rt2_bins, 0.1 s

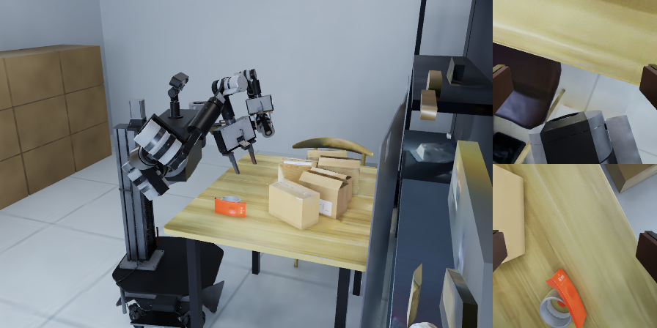R 451 -441 283, 31 -1 -95, -66 -73 -21, 74. L 444 467 188, 21 -4 -98, -98 -2 -21, 74. Base. Head 0 28. Camera 631 -1904 828, -11 93 -34, 99 12 0

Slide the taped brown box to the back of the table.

0 128 128 128 128 128 128 0 128 128 128 128 128 128 0 132 127 129 128 128
